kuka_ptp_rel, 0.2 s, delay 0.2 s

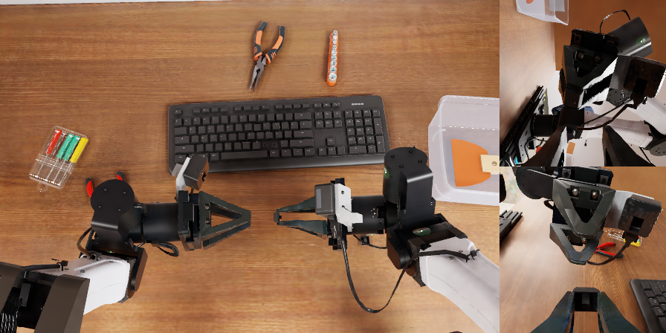R joints 13 78 25 18 -71 -41, 226 -32 170, 5 98 -18, 99 -3 14, 16. L joints -13 89 18 67 77 -86, 222 32 179, 1 -100 -1, 3 -1 100, 25. Camera 27 35 897, 36 -2 -93, -3 -100 1

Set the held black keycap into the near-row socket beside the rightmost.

R: PTP_REL {A1 1.20, A2 3.32, A3 -1.42, A4 12.18, A5 0.55, A6 7.65}
R: GRIP(11.7)
L: PTP_REL {A1 0.02, A2 0.09, A3 0.07, A4 -0.11, A5 0.22, A6 0.15}
L: GRIP(26.1)
